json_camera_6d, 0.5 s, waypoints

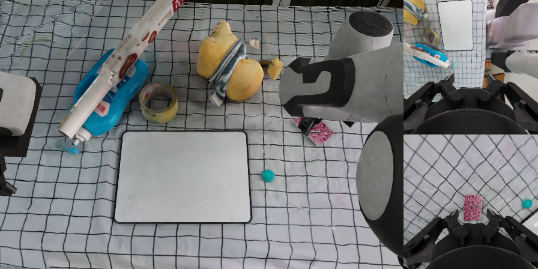R 271 -32 938, 0 45 89, -74 60 -30, 74. L -273 37 590, 0 42 91, -4 90 -42, 85. Camera 869, 0 -44 -90
{"right": {"position": [0.271, -0.032, 0.938], "rotation": [0.668, 0.665, -0.333, -0.744, 0.595, -0.304], "gripper": 0.074}, "left": {"position": [-0.273, 0.037, 0.590], "rotation": [0.999, 0.040, -0.018, -0.044, 0.905, -0.424], "gripper": 0.085}}

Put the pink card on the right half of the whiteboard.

{"right": {"position": [0.268, -0.022, 0.962], "rotation": [0.632, 0.694, -0.346, -0.775, 0.563, -0.286], "gripper": 0.074}, "left": {"position": [-0.273, 0.037, 0.590], "rotation": [0.999, 0.040, -0.018, -0.044, 0.905, -0.424], "gripper": 0.085}}
